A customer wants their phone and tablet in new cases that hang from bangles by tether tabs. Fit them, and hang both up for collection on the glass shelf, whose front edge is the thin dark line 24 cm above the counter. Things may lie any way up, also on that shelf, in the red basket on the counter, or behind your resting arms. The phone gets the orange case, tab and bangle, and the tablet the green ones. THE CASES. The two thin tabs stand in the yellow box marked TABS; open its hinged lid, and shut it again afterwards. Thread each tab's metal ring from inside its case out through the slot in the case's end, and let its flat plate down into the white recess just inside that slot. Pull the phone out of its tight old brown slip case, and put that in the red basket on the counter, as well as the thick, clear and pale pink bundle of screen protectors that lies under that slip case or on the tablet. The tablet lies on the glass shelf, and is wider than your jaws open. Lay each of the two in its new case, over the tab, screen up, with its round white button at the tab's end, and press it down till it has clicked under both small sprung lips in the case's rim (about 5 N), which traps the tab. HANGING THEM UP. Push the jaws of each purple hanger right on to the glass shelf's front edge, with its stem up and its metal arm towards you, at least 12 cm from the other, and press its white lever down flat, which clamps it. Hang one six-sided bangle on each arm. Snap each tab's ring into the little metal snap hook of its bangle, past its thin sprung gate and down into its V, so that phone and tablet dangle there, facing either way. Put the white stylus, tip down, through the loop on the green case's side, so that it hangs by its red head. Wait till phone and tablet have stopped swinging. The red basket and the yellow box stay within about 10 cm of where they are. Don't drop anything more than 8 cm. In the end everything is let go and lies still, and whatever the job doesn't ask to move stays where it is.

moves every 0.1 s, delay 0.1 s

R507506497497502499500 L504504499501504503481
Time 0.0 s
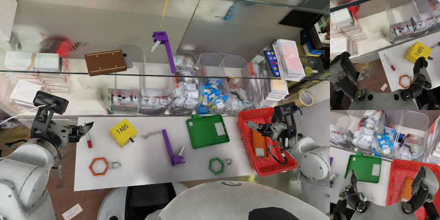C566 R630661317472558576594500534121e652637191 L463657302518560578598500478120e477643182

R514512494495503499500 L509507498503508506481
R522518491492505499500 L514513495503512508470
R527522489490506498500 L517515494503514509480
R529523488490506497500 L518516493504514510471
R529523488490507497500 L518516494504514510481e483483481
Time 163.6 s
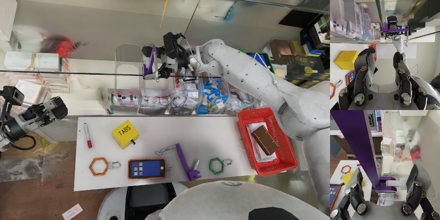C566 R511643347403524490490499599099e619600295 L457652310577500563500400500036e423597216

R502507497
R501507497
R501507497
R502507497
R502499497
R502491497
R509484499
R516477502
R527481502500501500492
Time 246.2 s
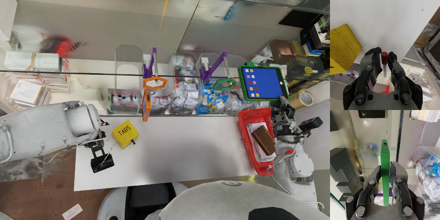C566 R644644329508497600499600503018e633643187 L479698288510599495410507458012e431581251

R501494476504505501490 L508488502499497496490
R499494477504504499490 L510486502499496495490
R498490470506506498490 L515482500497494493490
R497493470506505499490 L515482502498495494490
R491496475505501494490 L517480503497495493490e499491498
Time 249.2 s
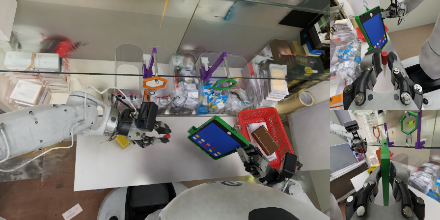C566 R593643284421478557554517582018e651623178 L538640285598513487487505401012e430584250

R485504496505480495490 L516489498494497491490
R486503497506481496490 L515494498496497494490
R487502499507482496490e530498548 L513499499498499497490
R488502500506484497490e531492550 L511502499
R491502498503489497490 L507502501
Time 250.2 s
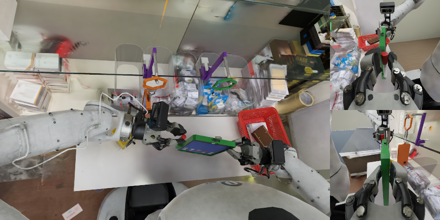C566 R584647282402484513513501599017e676619210 L548638285599502490490500400012e433588255

R499498501e509488515 L505502501
Re511483518 L504502501
R499500498 L502501501
hold
hold
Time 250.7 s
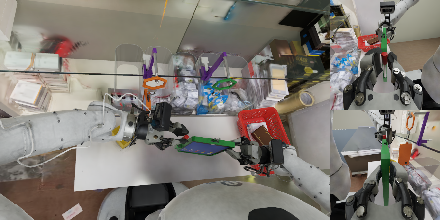C566 R584647282402484513513501599017e678615215 L549638285599502490490500400012e434588256

R500498500
R500498500
hold
hold
L502501500500499500506
L504502499
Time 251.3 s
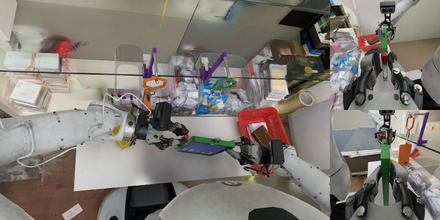C566 R584646282402484513513501599017e678615215 L550639286600503491491500400012e435589256

L505502498
L505502498
L505503499499500499500
L505503500
L503502500
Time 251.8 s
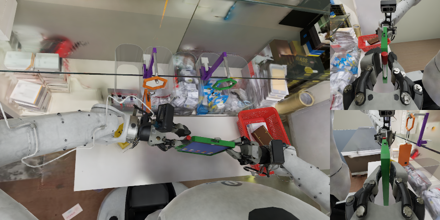C566 R584646282402484513513501599017e678615215 L552640285600502491491499400013e436590258

L502503500
L502505500
L502505499
L501505499
L500506499
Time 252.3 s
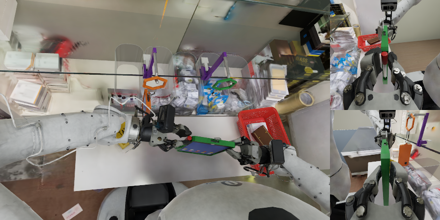C566 R584646282402484513513501599017e678615215 L553642285600502492492499400013e437591259

L500507499
L500505499
L499505498
L499506498
L500508498
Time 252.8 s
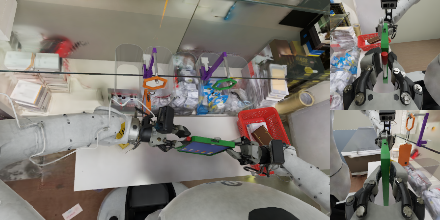C566 R584646282402484513513501599017e678615215 L553644285600501492492499400013e437593259

L500506499
L500506499
L500506498
L500507498
L499505499
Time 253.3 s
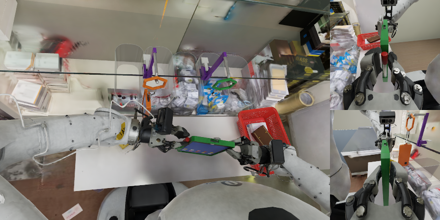C566 R584646282402484513513501599017e678615215 L553647285600501492492499400013e438594260

L499505499
L500506498e500506498
L500508498e500507498
L500505499
L500505499
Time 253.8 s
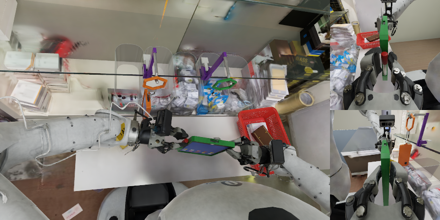C566 R584646282402484513513501599017e678615215 L553650285600502492492499400013e439596260

L500505499
L500506499
L500504499
L500505499
L500506499
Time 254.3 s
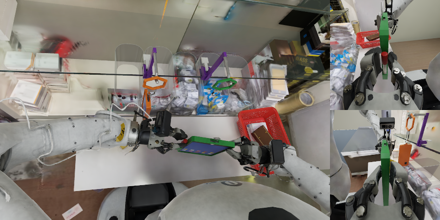C566 R584646282402484513513501599017e678615215 L553652285600501492492499400013e439597260

L500507499
L500505498
L499505498
L499506498
L500508499
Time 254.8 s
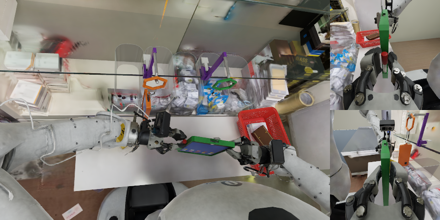C566 R584646282402484513513501599017e678615215 L553654285600501492492499400013e440599261

L500506499
L500506498
L500506498
L499507498
L499505499
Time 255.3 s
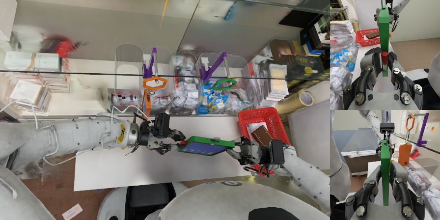C566 R584646282402484513513501599017e678615215 L553657285600501492492499400013e441600261

L500506499
L500507499
L499506498
L499503498
L500502499
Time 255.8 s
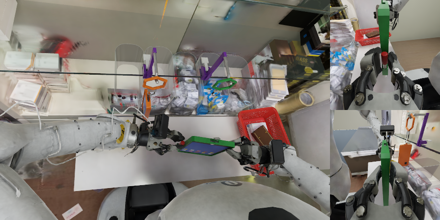C566 R584646282402484513513501599017e678615215 L553659285600501492492499400013e442601261

hold
hold
hold
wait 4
L500500499500500500514
L500500499500500500505
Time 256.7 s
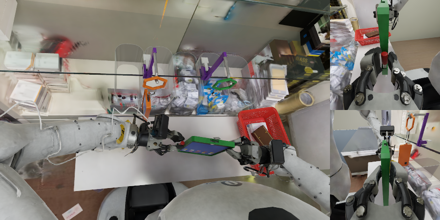C566 R584646282402484513513501599017e678615215 L553659285600502491491499400016e442601262

hold
hold
hold
hold
hold
L499500500500499500514
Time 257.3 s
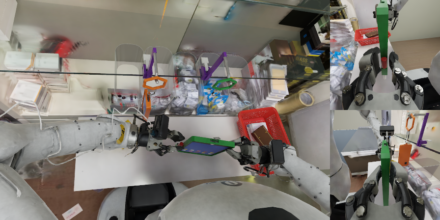C566 R584646282402484513513501599017e679615215 L553659284600501491491499400018e442601261

L499500501500499500514
R500500501e505490510 L493500501499500500511
R500501501500501500490e506488512 L487500501
R500505504500505499490 L478498503
R499507506500509500490 L472495504501499500500
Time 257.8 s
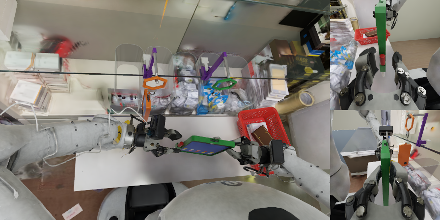C566 R584647283403484516516501599017e679613216 L548659284600501491491498400033e439600259

R499510508500513500490 L476487507501496500500
R499511511500517500490 L483480508501493500500
R499512512500518500490 L491471508501492498500e483489477
R498512511501518500490 L494466509501491498500e484490475
R497510512501518500490 L498465511501490497500
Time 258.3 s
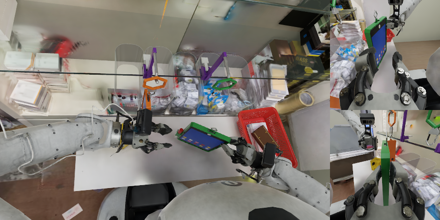C566 R584653290411484544544499590017e676617208 L540649288600500503503499400033e432595251

R494508510500518500490 L501467512502489497500
R493506510500518500490 L506471515502486497500
R492504510500517500490 L510474518502484497500
R491503511501517501490 L514477518502484496500
R491503510501518501490e470522475 L515480518502483496500
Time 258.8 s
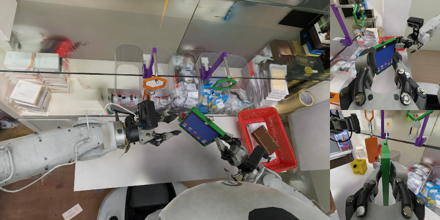C566 R582657296430484569571497571017e666626197 L544635297595495529529501404033e429594245

R490503511501518500490e467522475 L518483519501483496500
R490501512501518501490 L520485520501484495500e509520510
R490500512501518501490 L523489522502484496500e515527516
R490501511501517501490 L523494523501485496500
R493501506500510501490 L517496513500492497500
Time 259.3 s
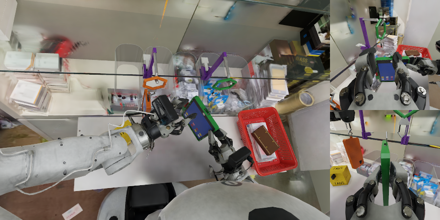C566 R578658301456483588590496544017e651635188 L553630308581488557558501418033e433601250

R494501504500506500490 L513498512500493498500
R496500505501506499490 L512498516501491498500
R496500504500505500490 L514498513501492497500
R497500504500504500490 L511498511500493498500
R498500503 L507499507500496499500
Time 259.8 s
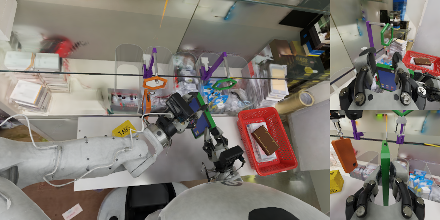C566 R576659303465483592593496535017e644639186 L559629314572485568569500427033e441609256

R498500501 L505498506501498499500
L504499507501497499500
L505498506500496499500
L505499505500497499500
L505499505500498499500
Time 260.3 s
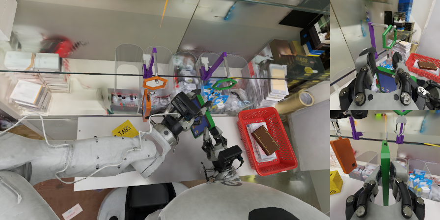C566 R576659303465483592594496535017e642639186 L562629316568484571572500431033e445612258

L504499506500497499500
L504498506500497499500e507511499
L503499504e504509497
L501499502
hold
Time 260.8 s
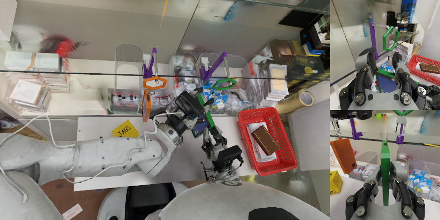C566 R576659303465483592594496535017e642639186 L563629318566483574574499433033e447615258

hold
hold
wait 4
L503499504500500500495
L506498508500500500495
R500500502 L509496513501500500494
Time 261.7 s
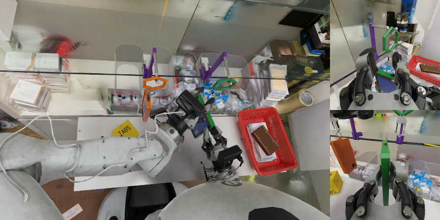C566 R576659303465483592594496535017e642640187 L565629319566483574574499433029e449616259

R499499503 L511495515
R498498507 L511494516
R498498509 L511494515
R499498506 L507496510e507505502
R498498508 L505497507e505506500
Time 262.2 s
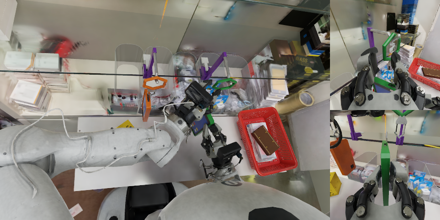C566 R575658306465483592594495535017e642641188 L570626326566482573574500433026e453616263

R497498511 L505499507
R498497509 L504498505
R498498507 L502499503500500500494
R498499507 L500499502500500501494
R498498507
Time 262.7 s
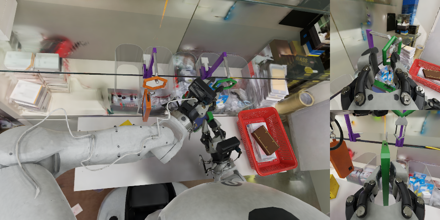C566 R575658311465483592594495535017e641643191 L571626328566483573575500433021e455618263

R499498505
R499499505 L500500500500500500491
R498499506 L500500500500500500491
R498499506 L500500500500500500495
R499499503
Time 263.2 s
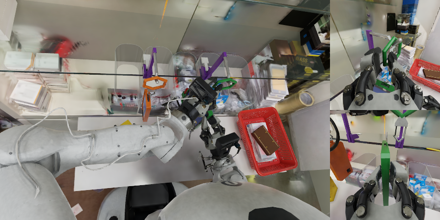C566 R574657313465483592594495534017e640644193 L572626328566483573575500433013e455618264

L500500500500500500494e501504497
L500500500500500500494e501504497
hold
hold
hold
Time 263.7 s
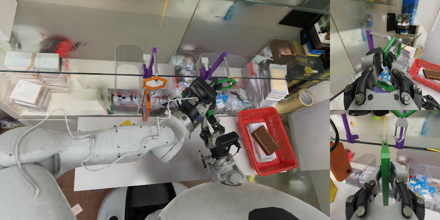C566 R574657314465483592594496535017e640644193 L572626328566483573575500433008e455618263

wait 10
R502499500
R505498500
R505497500
R505498499
R505498499
R506498499
R506498500
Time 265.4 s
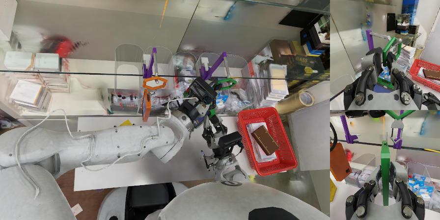C566 R577656313465483592594496535017e641643192 L572626328566483573575500433008e455618263

R507499500
R507500500
R506501500
R505503501
R506504501
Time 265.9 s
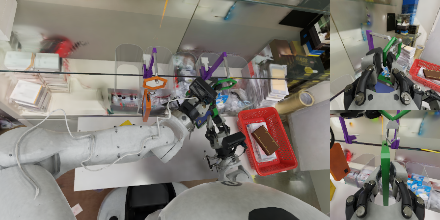C566 R579656313465483592594496535017e643643192 L572626328566483573575500433008e455618263

R507505501
R507505501
R506505501
R505506501
R504506500
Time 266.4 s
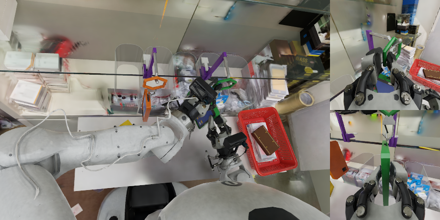C566 R581658314465483592594496535017e643642192 L572626328566483573575500433008e455618263

R503506500
R502506500
R501506501
R500506501
R499506500
